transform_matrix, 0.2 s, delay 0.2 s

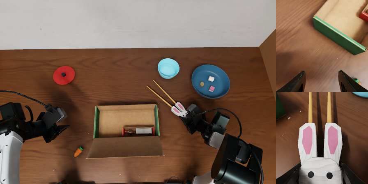R 337 -278 26, 67 51 -54, 62 -78 3, 43. L 272 260 160, 38 -52 -76, -81 -59 1, 39. Camera 78 -32 896, 41 -2 -91, -2 -100 1
right matrix: 0.401 0.625 0.670 0.337 0.358 -0.780 0.513 -0.278 0.843 0.034 -0.537 0.026; gripper: 0.043
left matrix: 0.458 -0.805 0.378 0.272 -0.612 -0.593 -0.523 0.260 0.645 0.008 -0.764 0.160; gripper: 0.039

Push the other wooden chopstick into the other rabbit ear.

right matrix: 0.431 0.618 0.657 0.332 0.341 -0.786 0.515 -0.278 0.835 0.002 -0.550 0.012; gripper: 0.000
left matrix: 0.456 -0.804 0.381 0.273 -0.613 -0.594 -0.521 0.261 0.645 0.004 -0.764 0.161; gripper: 0.040
